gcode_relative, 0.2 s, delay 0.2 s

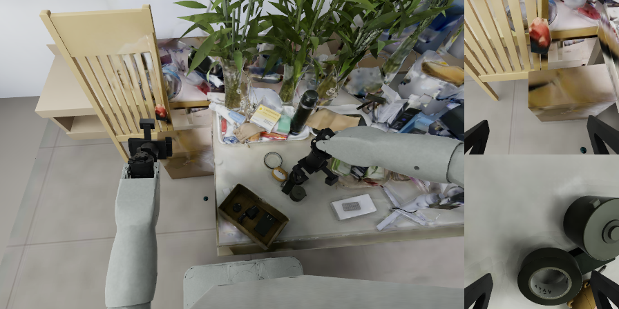R 465 -270 469, -21 16 -96, -46 85 24, 87. L 596 288 611, 78 8 -62, -1 -99 -14, 89. Base. Head -6 63. Camera 162 52 1324, 44 -5 -90, -10 -100 1

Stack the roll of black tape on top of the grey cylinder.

T1 G91 G1 X-1.0 Y1.9 Z-7.2 A0.1 B-0.3 C-0.1 S81.2
